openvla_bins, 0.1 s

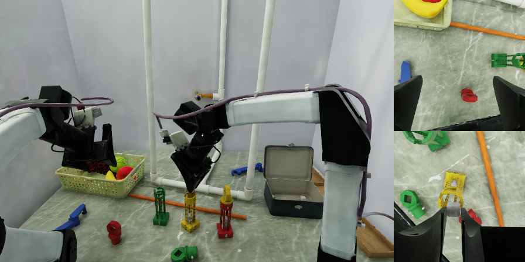R -17 160 632, -39 73 56, 57 -28 77, 15. L -285 94 627, 24 38 90, 97 -15 -20, 89. Camera 520, 0 -94 -35

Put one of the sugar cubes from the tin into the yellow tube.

128 129 128 128 128 128 0 128 128 128 128 128 128 255
